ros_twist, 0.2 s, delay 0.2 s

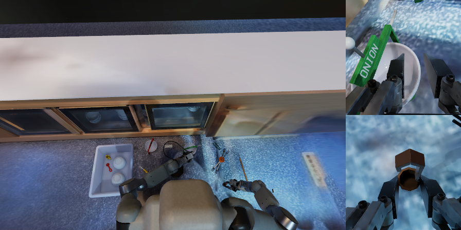R 194 -413 15, 19 54 -82, 94 -33 0, 25. L 453 -167 94, 49 -66 -56, -87 -43 -25, 23. Camera 37 43 1508, 50 -3 -87, -5 -100 1

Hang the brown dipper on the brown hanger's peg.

right_twist: {linear: {x: -0.006, y: 0.003, z: 0.089}, angular: {x: 0.00, y: 0.00, z: 0.00}}
right_gripper: {position: 0.000}
left_twist: {linear: {x: -0.052, y: 0.043, z: 0.012}, angular: {x: -0.08, y: 0.06, z: 0.36}}
left_gripper: {position: 0.065}
